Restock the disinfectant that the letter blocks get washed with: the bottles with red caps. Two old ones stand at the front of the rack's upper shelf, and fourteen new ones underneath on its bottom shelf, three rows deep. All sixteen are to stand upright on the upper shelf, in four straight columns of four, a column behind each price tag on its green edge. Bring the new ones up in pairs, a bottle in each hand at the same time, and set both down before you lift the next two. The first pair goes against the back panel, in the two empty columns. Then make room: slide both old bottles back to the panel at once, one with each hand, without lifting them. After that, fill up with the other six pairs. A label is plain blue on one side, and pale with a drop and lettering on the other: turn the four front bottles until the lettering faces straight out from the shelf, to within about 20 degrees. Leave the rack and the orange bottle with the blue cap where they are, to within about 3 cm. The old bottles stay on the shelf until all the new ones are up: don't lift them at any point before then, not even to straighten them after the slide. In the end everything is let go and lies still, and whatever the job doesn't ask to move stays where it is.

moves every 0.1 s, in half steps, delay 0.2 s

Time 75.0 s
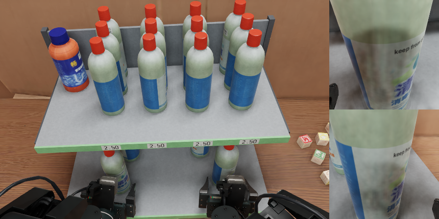C548 R533680343492523597600499509097 L456680341502526596600503498096

R447472474508380506500 L470474505518412489500
R453470480510386506500 L476474509518418489500
R459470488512392507500 L483472513520422491500
R463464516514414507487 L483478525516436493487
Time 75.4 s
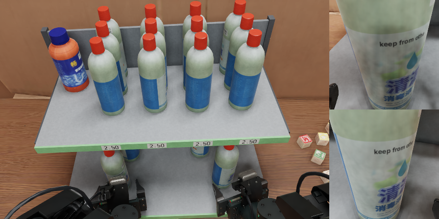C548 R535682343452526584587501550097 L457680342468526591595505532096

R466468536512436507487 L486484535510450498487
R469478521508456506493 L485488525510468498494
R476480507508470504500 L489486513512480495500
R484480495508480504500 L488490501508486498500
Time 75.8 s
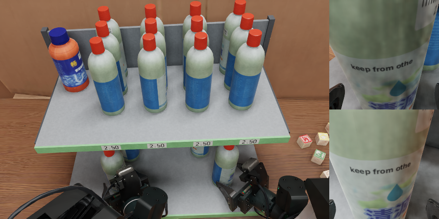C548 R533681349432524569572502570084 L457679347451525584587504549084

R488482499506484504500 L490492502506488498500
R492482500506488504500 L492492502506490500500
R492482502506488504500 L494490504506492498500
R494486502504492504500 L494494502504494500500
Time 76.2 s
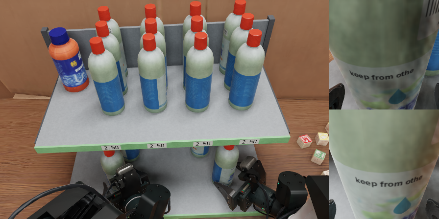C548 R532680348429523567569501573084 L456679347449524583586503551084

R494490500502494502500 L496498502
R498496500
hold
R500496502
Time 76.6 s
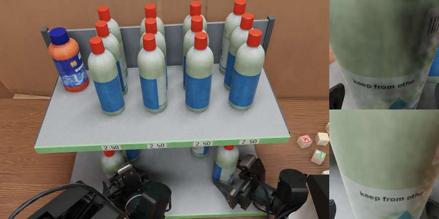C548 R531679348426521564566501575084 L456678347447522582584502554084

hold
hold
R496498510 L494500506
R495498518 L487500513
R495498516502500500460 L490500510500500500460
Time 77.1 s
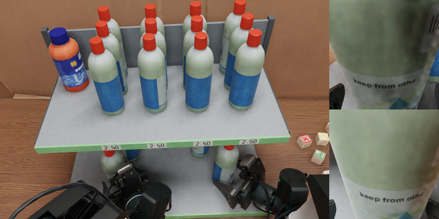C548 R531679348426521564566501575084 L456678347447522582584502554084

R496504510500502500460 L498502506496504502460
R498510502498502500460 L504504504496504502460
R498510500496502500460 L504504502496504502460
R498510502498502500460 L504504502496504502460
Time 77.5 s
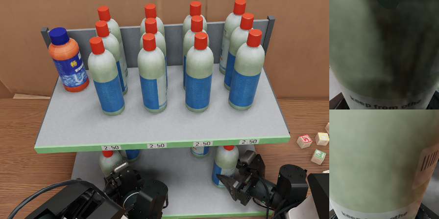C548 R531677351426520565566500575057 L454677348446522581583500556058

R498510502498502500460 L504504502496504502460
R500480508504502502490 L500472500504498502490
R501448512510502502490 L496440500512492499490
R500454490508514502490 L499446478512494499490
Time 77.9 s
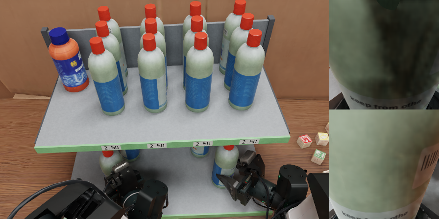C548 R531677351426519564566500575057 L454677348446522581583501555058

R496458466508528504490 L500452456514498497490
R491458438510540504490 L499456434516502495490
R486454425508544506490 L502458420516504495490
R489432430510550508490 L504442420516508495490
